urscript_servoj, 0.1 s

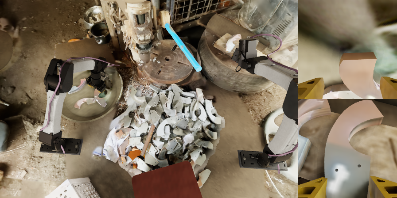R joints 15 119 84 -10 29 23, 539 -435 256, 73 -31 -61, -36 -93 4, 38. L joints -16 147 99 -56 -12 8, 388 427 45, -17 26 -95, -43 -89 -17, 56. Camera -81 0 1021, 39 7 -92, 7 -100 -4
servoj([0.2650, 2.0689, 1.4612, -0.1710, 0.5075, 0.4021]) # right
rq_move(152) # right
servoj([-0.2723, 2.5576, 1.7298, -0.9822, -0.2085, 0.1318]) # left
rq_move(104) # left

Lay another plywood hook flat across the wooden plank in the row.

servoj([0.2589, 2.0828, 1.4630, -0.1260, 0.4878, 0.4012]) # right
rq_move(255) # right
servoj([-0.2781, 2.5738, 1.7091, -0.9283, -0.2167, 0.1385]) # left
rq_move(103) # left
